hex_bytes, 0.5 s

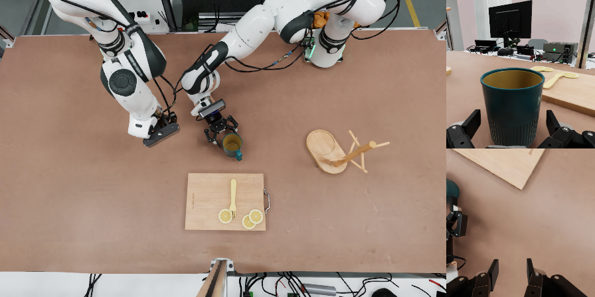R -247 852 371, 6 100 3, -87 7 -49, 42. L -3 1002 383, 52 17 -84, -85 0 -53, 89. Camera 1050, -3 94 34, 100 3 0

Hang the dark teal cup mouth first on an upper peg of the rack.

8008008008008008008877E97FD8E3800800800000
